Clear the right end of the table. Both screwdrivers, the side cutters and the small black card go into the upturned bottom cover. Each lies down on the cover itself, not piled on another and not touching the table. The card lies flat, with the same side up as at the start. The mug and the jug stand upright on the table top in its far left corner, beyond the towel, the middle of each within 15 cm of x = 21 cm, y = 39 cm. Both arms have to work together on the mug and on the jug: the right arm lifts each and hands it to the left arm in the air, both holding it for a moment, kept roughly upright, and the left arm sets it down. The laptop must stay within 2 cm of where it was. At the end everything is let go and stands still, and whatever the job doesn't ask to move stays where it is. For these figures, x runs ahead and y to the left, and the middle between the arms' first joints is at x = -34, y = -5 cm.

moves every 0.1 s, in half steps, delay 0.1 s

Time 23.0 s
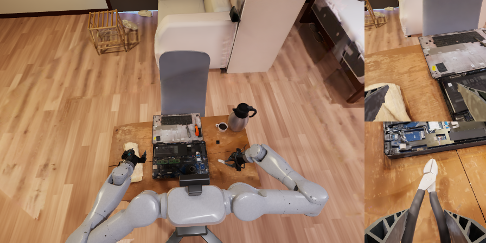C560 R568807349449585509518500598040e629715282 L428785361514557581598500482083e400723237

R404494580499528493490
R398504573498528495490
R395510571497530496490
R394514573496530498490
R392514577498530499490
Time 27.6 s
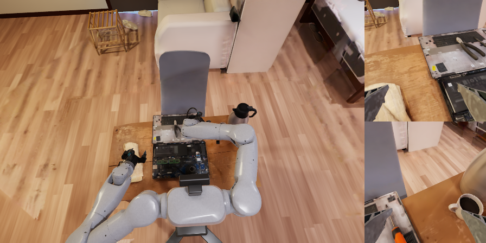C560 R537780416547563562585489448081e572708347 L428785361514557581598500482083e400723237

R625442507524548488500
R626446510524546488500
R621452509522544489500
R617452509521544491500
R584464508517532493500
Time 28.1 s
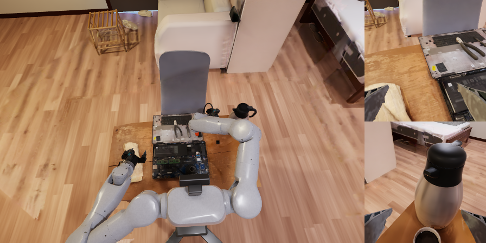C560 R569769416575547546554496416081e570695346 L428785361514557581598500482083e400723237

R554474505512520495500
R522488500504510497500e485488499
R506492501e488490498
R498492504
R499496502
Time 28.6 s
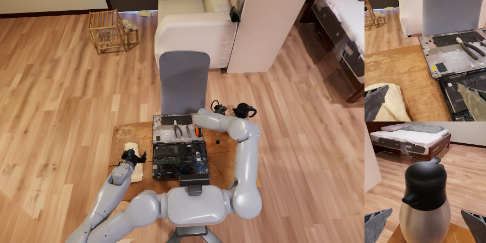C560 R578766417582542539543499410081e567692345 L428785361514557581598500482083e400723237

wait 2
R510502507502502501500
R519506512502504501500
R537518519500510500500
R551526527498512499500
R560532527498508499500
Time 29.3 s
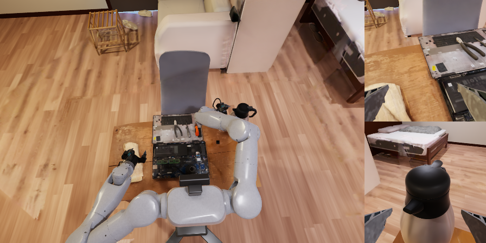C560 R583766421583542536539501408081e568695346 L428785361514557581598500482083e400723237

R563534522
R552528514
R541520508
R527512505
R523510503
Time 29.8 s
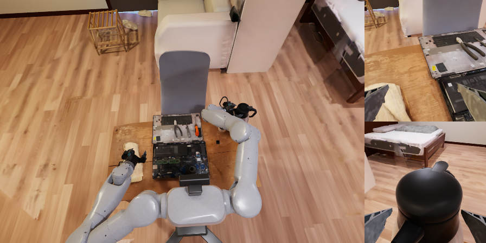C560 R594772426584542534537501407081e571701347 L428785361514557581598500482083e400723237

R514506503
R512506504
R506504501500500500460
R504504500500500500460
R503504499500500500460
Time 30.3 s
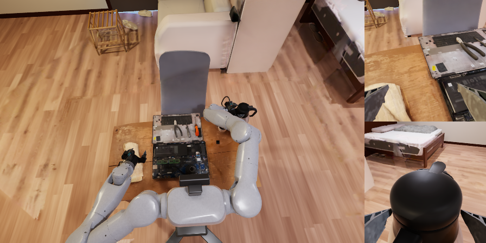C560 R597772427584542533537500407080e572702347 L428785361514557581598500482083e400723237

R503504499500500500460
R503504499500500500460
R503504499
R503504499
R501504498
R501504498
R500504500
R500504500
hold
R501504498
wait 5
R503502499
R504500500
R508494502
R510488503
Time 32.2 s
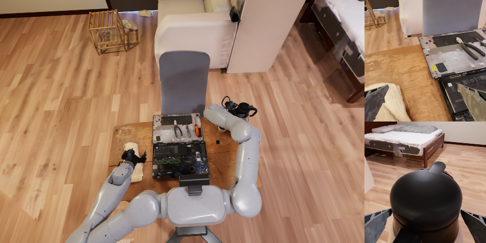C560 R598772427584542534537501407080e572702347 L428785361514557581598500482083e400723237

R516478504
R520466506
R519458510
R518450514
R511456513
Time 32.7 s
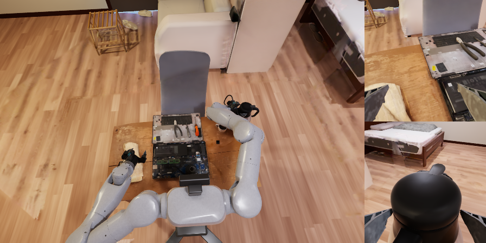C560 R601770427584543532537499407078e575700346 L428785361514557581598500482083e400723237

R509462514505500498460
R506472510503500499460
R504476509503500499460
R502476510505500498460
R500476509
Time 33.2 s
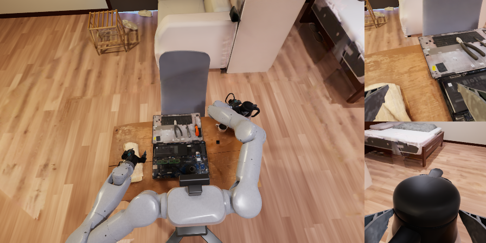C560 R602767427584544532536498407075e576698345 L428785361514557581598500482083e400723237

R500476509
R501482507
R501492503
R501494503
R501496503
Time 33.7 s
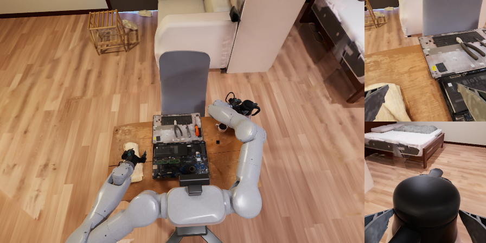C560 R602765428584543533537500407075e576698345 L428785361514557581598500482083e400723237

R501496503
hold
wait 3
R500500500500496500490
R500502500500492500490
R501504498500486500490
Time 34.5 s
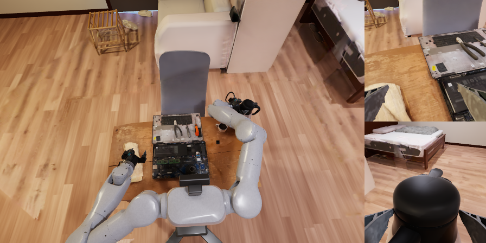C560 R602764429584542535538500408075e577697345 L428785361514557581598500482083e400723237

R501504498500478500490
R502504496499474502490
R503504495499474502490
R503504495499474502490
R502504496499474502490
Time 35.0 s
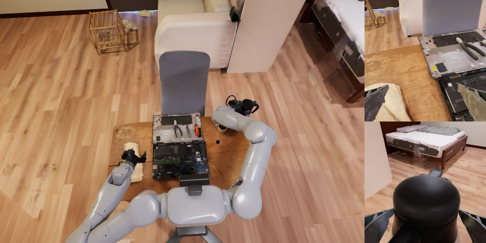C560 R602765429575542552557500418075e585692341 L428785361514557581598500482083e400723237

R502504496499474502490
R501504494499474502490
R501504494499474502490
R500504496501472503490
R500504496501476503490
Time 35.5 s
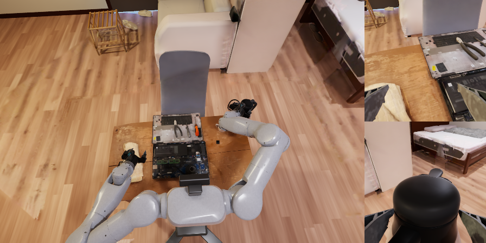C560 R602766429559542569576499435075e595688335 L428785361514557581598500482083e400723237

R501506494501480503490
R497510494501488503490
R495514493
R488514489
R482514484
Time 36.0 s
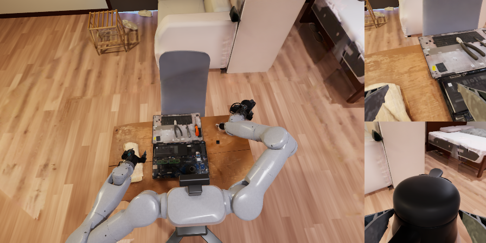C560 R603767428551542575583499444075e601688330 L428785361514557581598500482083e400723237

R478516477
R478514477
R478516477
R478516477
R481516481
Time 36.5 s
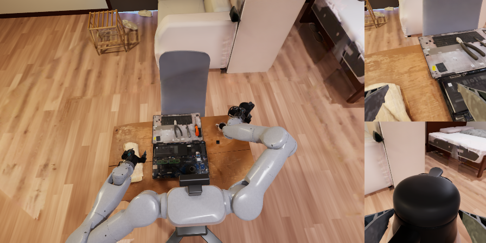C560 R600769424551541576583500444075e600688331 L428785361514557581598500482083e400723237

R484514483
R489514487
R491512491
R492512494
R492512494
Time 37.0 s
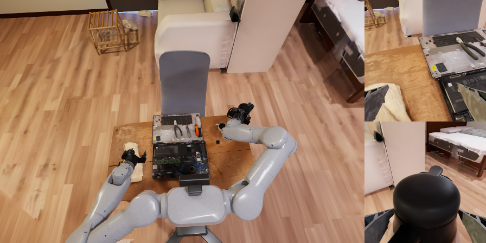C560 R598770423551541576583500444075e600687331 L428785361514557581598500482083e400723237

R492512494
R492512494
R492510494
R494510495
R496508495
R498508495
R500506496
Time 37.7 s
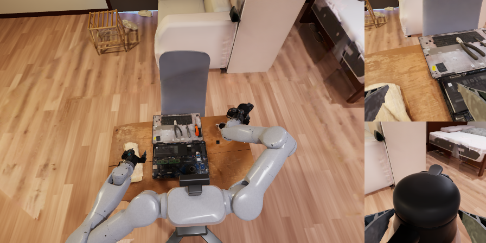C560 R597770422550542576583501444074e600688331 L428785361514557581598500482083e400723237

R502506496
R502506496
R502506496
R502506496
R502506496
R502506496
R502506496
R502506496
R502506496
R502506496498500499514
R502506496498500499509
R502506496498500499507
R508500497
